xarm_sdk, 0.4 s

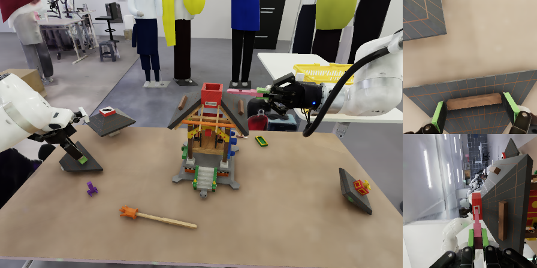R 514 -148 301, 10 100 0, 1 0 -100, 13. L 513 472 31, 24 -23 -94, -69 -72 0, 87. Camera -101 18 577, 82 1 -57, 3 -100 2
right.set_servo_cartesian([514.5, -148.2, 301.3, -90.0, -0.3, -5.5])
right.set_gripper_position(130)
left.set_servo_cartesian([513.2, 472.4, 31.4, 179.8, -19.7, -43.6])
left.set_gripper_position(849)

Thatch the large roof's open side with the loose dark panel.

right.set_servo_cartesian([514.4, -148.2, 301.5, -90.1, -0.3, -5.4])
right.set_gripper_position(0)
left.set_servo_cartesian([514.7, 472.1, 28.6, 179.9, -19.7, -43.6])
left.set_gripper_position(808)
